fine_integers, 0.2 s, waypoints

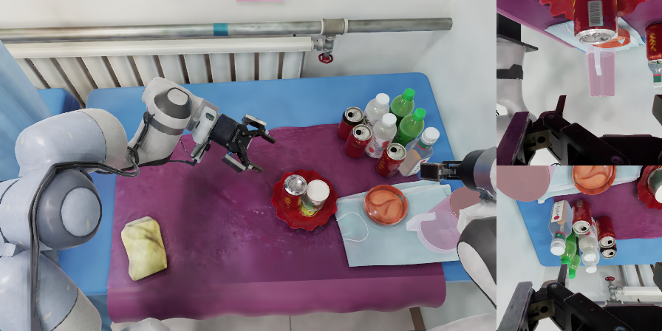R 350 -361 403, 49 0 -87, 0 100 0, 88. L 494 -14 213, -38 -84 -39, 91 -42 1, 88. Camera 1 42 1142, 45 0 -89, -4 -100 -2
35040,-36133,40296,-33,26306,-10,8775,49372,-1387,21322,18676,11779,-12288,8800

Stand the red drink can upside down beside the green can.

35046,-36122,40295,-32,26312,-13,8779,48824,-1067,21866,18615,11986,-12340,8780
